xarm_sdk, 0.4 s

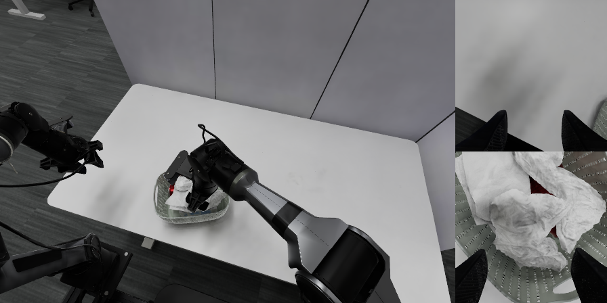R 232 90 135, 7 16 -98, 99 -15 4, 64. L 201 402 167, 14 -8 -99, 58 -80 15, 41. Camera 25 -39 703, 52 16 -84, 29 -96 0
right.set_servo_cartesian([232.5, 89.9, 134.7, 177.6, -9.8, 81.9])
right.set_gripper_position(546)
left.set_servo_cartesian([201.3, 402.1, 167.1, 171.3, -3.7, 36.2])
left.set_gripper_position(348)

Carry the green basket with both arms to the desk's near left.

right.set_servo_cartesian([245.8, 69.2, 147.1, 181.1, -13.6, 63.4])
right.set_gripper_position(530)
left.set_servo_cartesian([199.7, 348.1, 161.8, 171.7, -2.8, 33.8])
left.set_gripper_position(341)
